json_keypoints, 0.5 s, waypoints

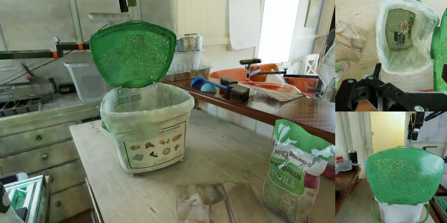R 414 45 458, 9 -2 -100, 4 100 -1, 88. Camera 271 -499 386, 38 86 -35, 91 -42 -3
{"arm": {"points": [403.0, 46.6, 577.9, 411.6, -9.5, 459.0, 415.9, 98.8, 457.7]}}

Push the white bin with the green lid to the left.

{"arm": {"points": [448.3, 127.5, 589.8, 446.9, 73.4, 469.8, 449.8, 181.7, 469.8]}}
